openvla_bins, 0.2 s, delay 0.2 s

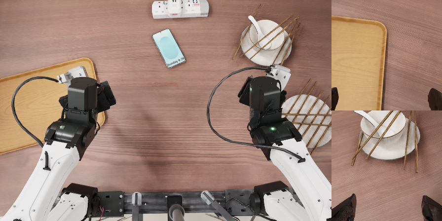R 274 -78 804, 26 -56 79, 92 38 -4, 60. L -218 -56 806, -16 -46 87, 94 -34 0, 90. Camera 889, -1 -30 -95

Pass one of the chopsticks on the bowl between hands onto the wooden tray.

125 115 136 105 123 144 107 132 117 132 104 136 116 224
